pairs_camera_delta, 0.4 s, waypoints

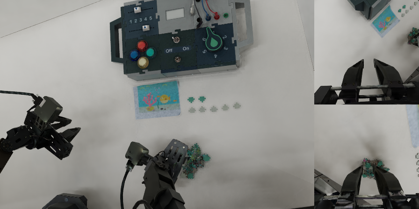R 56 173 845, 28 7 96, 42 -90 -6, 27. L -235 62 824, 49 -17 85, 73 61 -30, 30. Camera 859, -29 -7 -95

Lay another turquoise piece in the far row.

R: position x=+3 y=-2 z=+2 rotation rx=+0.0 ry=+0.0 rz=+0.1 grip=-1 | L: position x=+0 y=+0 z=+0 rotation rx=-0.1 ry=+0.0 rz=+0.0
